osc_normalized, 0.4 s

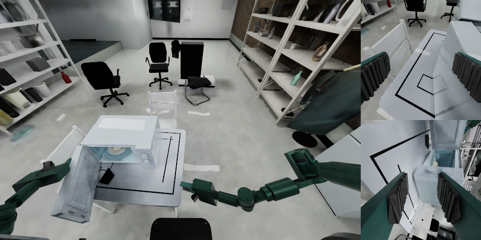R 295 -19 165, 35 86 -37, 15 34 93, 34. L 380 653 250, 81 29 -50, 34 -94 0, 76. Base. Camera 60 -5 877, 73 1 -69, 1 -100 -1

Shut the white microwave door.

[0.000, 0.000, 0.000, 0.000, 0.000, 0.000, 0.17, -0.012, -0.139, -0.007, 0.000, 0.005, 0.008, -0.89, 0.000, 0.000, 0.000]
